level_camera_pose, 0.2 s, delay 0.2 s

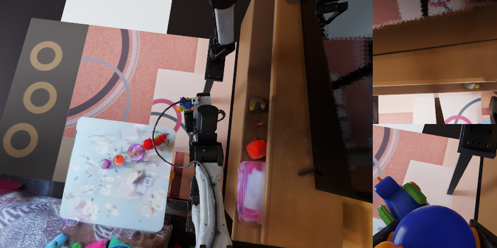R 43 688 168, -7 72 69, 100 1 10, 61. L 408 499 433, 45 89 -9, -14 -3 -99, 98. Camera 1091, 0 99 17, 100 0 0
R511672292493572569600501510061 L602625358545589491486497401098

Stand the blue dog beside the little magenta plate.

R500683287487576564598500520019
